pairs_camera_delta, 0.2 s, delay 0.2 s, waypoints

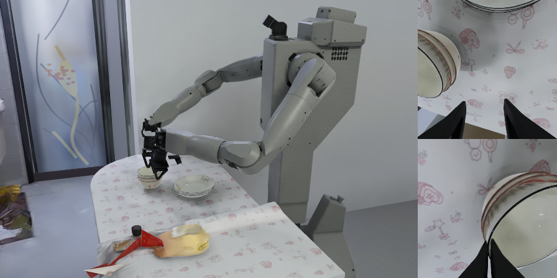R -315 138 1987, -6 100 6, 21 7 -98, 3. L -245 168 1797, -21 82 54, 34 58 -74, 41. Base. Head -14 57. Camera 906, 0 -94 -34

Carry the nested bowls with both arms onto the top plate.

R: position x=+1 y=-2 z=-7 rotation rx=+0.1 ry=-0.4 rz=+0.0 grip=+15 | L: position x=-16 y=-13 z=+42 rotation rx=+0.1 ry=+0.0 rz=+0.1 grip=+1 | base forward=+0 left=+0 turn_left=+0.0
